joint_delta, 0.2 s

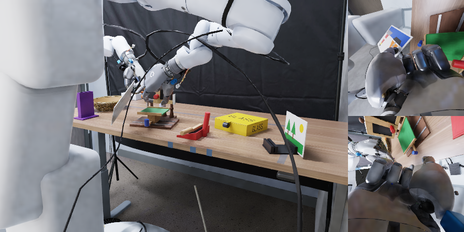R joints -77 -71 3 -145 -105 45 -24, 292 -58 153, 63 26 -73, 24 -96 -14, 35, tips -48 -144 236, -44 -184 236, -20 -146 137, 1 -147 132, 19 -153 122. L joints -16 60 94 -97 -18 -37 -54, 324 95 175, -73 -1 -69, 43 -79 -44, 0, tips -28 164 225, -28 171 226, -8 146 136, 12 148 131, 31 154 121. Camera -554 -615 336, 85 48 -23, 50 -87 1

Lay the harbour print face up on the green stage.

R535522445527409498468506t500501500i499499500r500500500 L508527511496474533498499i500500500m500500500r500500500
